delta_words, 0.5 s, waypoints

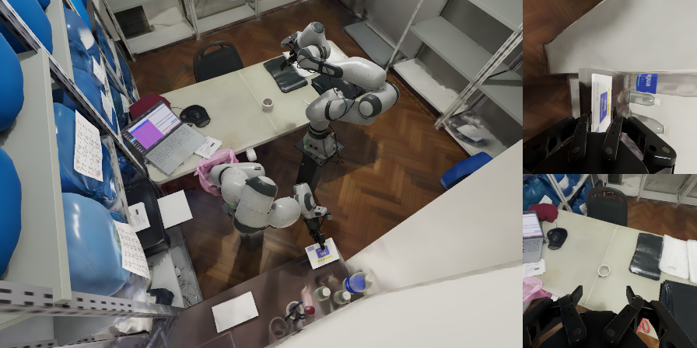R 151 1051 1328, -33 88 33, 71 1 70, 89. L 314 1390 340, 34 56 -75, 23 -83 -51, 42. Camera 1440, 0 87 49, 100 0 0

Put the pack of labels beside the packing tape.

L left 5 up 1 away 2 tipaway 0 close 42
